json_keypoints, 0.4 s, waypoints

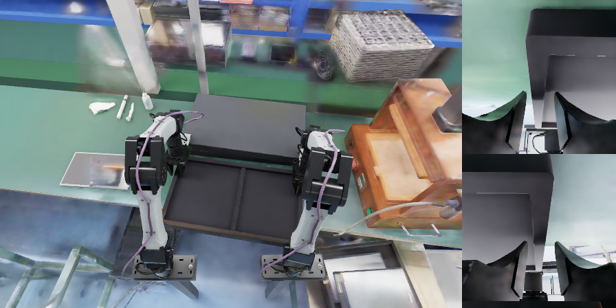R 258 -273 53, -13 1 -99, -16 -99 1, 38. L 347 204 45, -9 2 -100, -16 -99 0, 38. Camera -180 -25 945, 56 1 -83, 0 -100 -2
{"right": {"points": [273.3, -274.7, 171.5, 262.1, -244.6, 52.3, 253.0, -302.1, 52.8]}, "left": {"points": [358.3, 202.0, 164.4, 342.4, 175.5, 44.8, 351.8, 233.1, 45.0]}}

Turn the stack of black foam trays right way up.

{"right": {"points": [291.2, -306.2, 226.0, 317.8, -274.4, 111.1, 309.7, -318.8, 105.9]}, "left": {"points": [387.3, 228.8, 227.5, 402.4, 189.0, 113.0, 409.9, 233.5, 107.6]}}
